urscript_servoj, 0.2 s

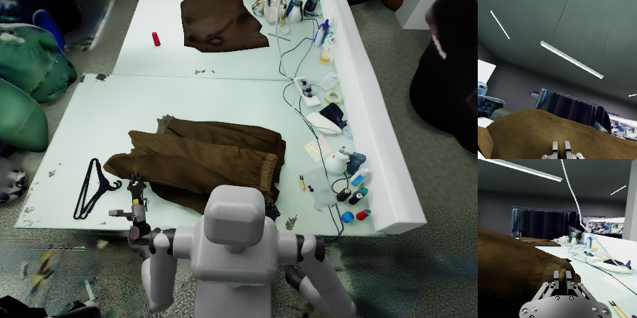R joints -43 33 -39 -113 -26 -35 -61, 244 -149 195, 96 4 28, 3 -100 5, 11. L joints 34 8 -33 -99 -57 -24 -37, 330 483 225, 90 18 39, 3 -94 35, 12. Camera -149 -1 1288, 49 1 -87, 5 -100 2
servoj([-0.7564, 0.5705, -0.6798, -1.9802, -0.4575, -0.6103, -1.0674]) # right
rq_move(216) # right
servoj([0.5955, 0.1428, -0.5834, -1.7320, -0.9984, -0.4226, -0.6446]) # left
rq_move(213) # left

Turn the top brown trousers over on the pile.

servoj([-0.7662, 0.5692, -0.6896, -1.9623, -0.4593, -0.6122, -1.0600]) # right
rq_move(255) # right
servoj([0.6162, 0.1433, -0.5839, -1.7216, -1.0021, -0.4228, -0.6645]) # left
rq_move(255) # left
